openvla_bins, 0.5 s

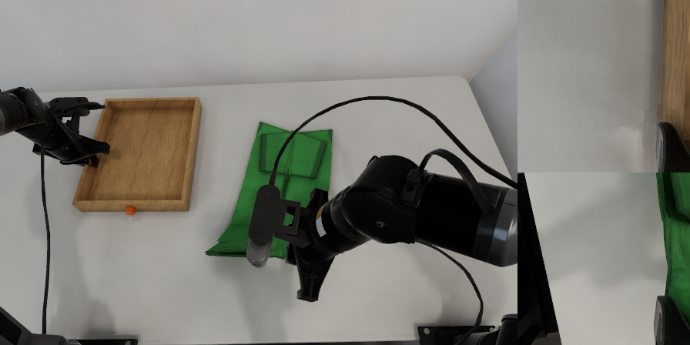R 52 120 478, -25 45 86, 19 -84 50, 12. L -369 -25 712, 4 33 94, 100 -1 -4, 8. Camera 621, -4 -49 -87

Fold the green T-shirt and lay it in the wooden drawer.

132 80 109 144 131 126 0 136 158 111 128 131 133 0
